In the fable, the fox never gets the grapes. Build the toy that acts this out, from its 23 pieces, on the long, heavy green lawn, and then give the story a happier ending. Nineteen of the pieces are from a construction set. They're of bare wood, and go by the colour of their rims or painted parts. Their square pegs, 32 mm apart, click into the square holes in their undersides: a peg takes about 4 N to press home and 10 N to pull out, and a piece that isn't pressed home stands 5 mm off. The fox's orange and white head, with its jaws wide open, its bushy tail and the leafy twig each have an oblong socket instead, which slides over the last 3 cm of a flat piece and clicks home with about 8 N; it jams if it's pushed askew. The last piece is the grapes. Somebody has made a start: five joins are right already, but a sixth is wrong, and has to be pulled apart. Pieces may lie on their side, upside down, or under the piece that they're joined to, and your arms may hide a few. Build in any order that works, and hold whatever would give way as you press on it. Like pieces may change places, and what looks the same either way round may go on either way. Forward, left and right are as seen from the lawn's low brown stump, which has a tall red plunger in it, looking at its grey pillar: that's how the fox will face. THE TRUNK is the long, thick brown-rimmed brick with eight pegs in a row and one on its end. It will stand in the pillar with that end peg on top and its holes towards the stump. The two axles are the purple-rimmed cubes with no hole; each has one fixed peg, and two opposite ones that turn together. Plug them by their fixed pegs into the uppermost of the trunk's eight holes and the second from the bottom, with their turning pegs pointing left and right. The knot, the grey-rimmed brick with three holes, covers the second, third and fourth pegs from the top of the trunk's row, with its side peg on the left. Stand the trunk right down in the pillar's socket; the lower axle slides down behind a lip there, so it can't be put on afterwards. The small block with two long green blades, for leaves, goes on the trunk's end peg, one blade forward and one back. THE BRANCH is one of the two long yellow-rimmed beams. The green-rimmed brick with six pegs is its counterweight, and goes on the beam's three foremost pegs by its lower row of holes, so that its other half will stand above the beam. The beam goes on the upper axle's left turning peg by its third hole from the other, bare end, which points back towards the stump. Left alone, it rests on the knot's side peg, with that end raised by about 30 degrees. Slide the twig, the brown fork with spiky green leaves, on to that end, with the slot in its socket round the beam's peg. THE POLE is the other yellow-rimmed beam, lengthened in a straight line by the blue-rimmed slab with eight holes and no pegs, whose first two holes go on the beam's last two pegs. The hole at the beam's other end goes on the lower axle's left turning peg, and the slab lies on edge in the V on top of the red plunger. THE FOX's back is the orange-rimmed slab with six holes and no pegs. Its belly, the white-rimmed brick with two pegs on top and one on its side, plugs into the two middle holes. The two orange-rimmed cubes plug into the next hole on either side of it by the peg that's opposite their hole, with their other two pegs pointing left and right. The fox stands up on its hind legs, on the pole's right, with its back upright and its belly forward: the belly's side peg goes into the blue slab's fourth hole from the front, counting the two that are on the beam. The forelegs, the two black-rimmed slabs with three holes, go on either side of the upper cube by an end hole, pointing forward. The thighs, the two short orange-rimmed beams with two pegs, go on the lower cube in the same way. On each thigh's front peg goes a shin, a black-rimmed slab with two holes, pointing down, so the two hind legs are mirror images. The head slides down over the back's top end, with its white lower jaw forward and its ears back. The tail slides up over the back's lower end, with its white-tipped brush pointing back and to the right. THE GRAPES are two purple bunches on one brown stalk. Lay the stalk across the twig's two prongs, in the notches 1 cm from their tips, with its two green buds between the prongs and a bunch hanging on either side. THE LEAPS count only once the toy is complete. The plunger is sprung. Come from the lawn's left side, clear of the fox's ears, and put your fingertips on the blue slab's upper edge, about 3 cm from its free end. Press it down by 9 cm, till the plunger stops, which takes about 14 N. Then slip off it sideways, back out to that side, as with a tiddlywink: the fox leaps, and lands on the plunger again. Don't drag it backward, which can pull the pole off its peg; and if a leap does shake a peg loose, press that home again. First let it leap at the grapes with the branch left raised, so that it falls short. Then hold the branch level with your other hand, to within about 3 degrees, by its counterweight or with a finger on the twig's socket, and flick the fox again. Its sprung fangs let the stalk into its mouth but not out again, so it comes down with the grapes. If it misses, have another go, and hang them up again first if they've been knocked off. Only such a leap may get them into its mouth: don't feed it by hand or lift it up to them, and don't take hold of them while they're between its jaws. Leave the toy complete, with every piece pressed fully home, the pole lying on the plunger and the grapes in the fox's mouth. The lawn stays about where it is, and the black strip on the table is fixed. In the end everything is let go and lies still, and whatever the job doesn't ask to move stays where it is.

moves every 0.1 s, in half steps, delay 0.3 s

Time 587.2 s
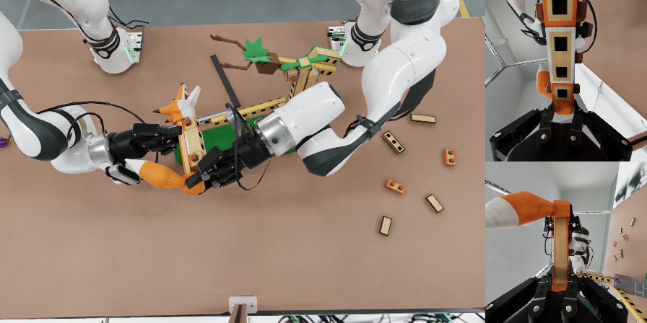C570 R465656325596474507526596495031e343618410 L471653292416524451531595493041e610649395

L496500502
L495502506503502502490
L494504511509502504490
L491502516505508504490
L487502520501512506490
